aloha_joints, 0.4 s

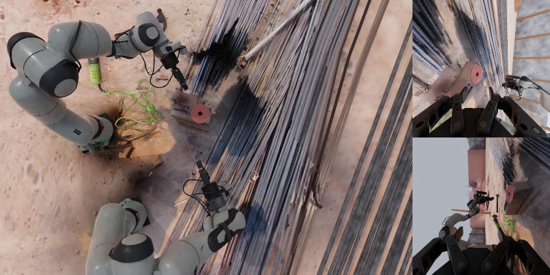R joints -34 22 14 -134 68 85 -65, 441 -124 237, 1 100 0, 0 0 -100, 88. L joints 36 16 -14 -125 -57 107 48, 523 234 177, 12 -86 -50, 7 -49 87, 61. Camera 480 -109 1305, 3 6 -100, 92 -40 1
[0.625, 0.286, -0.246, -2.180, -0.993, 1.861, 0.846, 0.69, -0.596, 0.375, 0.245, -2.336, 1.193, 1.484, -1.129, 1.00]

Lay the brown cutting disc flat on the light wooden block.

done
